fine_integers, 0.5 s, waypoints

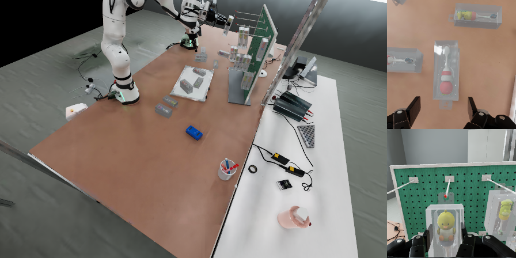R 492 120 461, 92 33 -20, 34 -94 1, 45. L 168 279 117, 30 16 -94, 46 -89 0, 71. Camera 851 -1152 876, -24 55 -80, 88 47 6
49154,11985,46107,-22505,-4055,-18311,4550,16840,27935,11721,-29260,-7183,-5122,7137

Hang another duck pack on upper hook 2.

49528,12356,46254,-22430,-4007,-18295,520,16842,27923,11721,-29258,-7178,-5131,7169
